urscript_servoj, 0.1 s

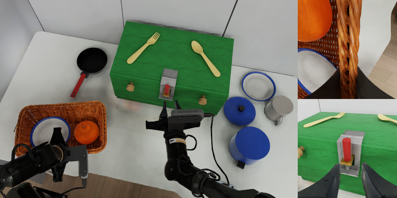R joints 55 96 -42 55 -50 -33, 360 -49 217, 94 24 -24, 24 -97 -2, 29. L joints -32 60 -24 23 52 27, 164 274 113, 26 16 -95, -92 -25 -29, 11. Camera 12 -48 990, 42 8 -91, 20 -98 0
servoj([0.9655, 1.6841, -0.7286, 0.9553, -0.8711, -0.5718]) # right
rq_move(180) # right
servoj([-0.5583, 1.0451, -0.4185, 0.4026, 0.9046, 0.4776]) # left
rq_move(227) # left

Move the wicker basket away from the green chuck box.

servoj([0.9834, 1.7122, -0.7559, 0.9753, -0.9144, -0.5835]) # right
rq_move(183) # right
servoj([-0.3115, 0.9771, -0.4098, 0.3500, 0.8466, 0.7217]) # left
rq_move(255) # left
